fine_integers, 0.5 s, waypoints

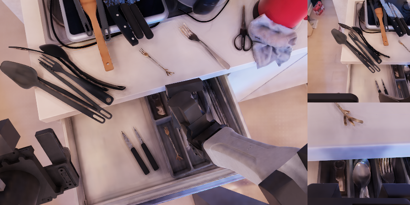R 414 -76 90, 65 0 -76, -2 -100 -2, 20. L 335 218 395, 71 3 -70, 4 -100 0, 74. Camera 287 39 792, 25 -6 -97, -25 -97 0
41420,-7645,8995,-29383,394,-10817,1965,33518,21813,39502,-28775,-529,-12111,7400

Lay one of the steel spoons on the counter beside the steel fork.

42377,-7597,8884,-29231,635,-11282,1975,33520,21813,39498,-28783,-527,-12093,7400
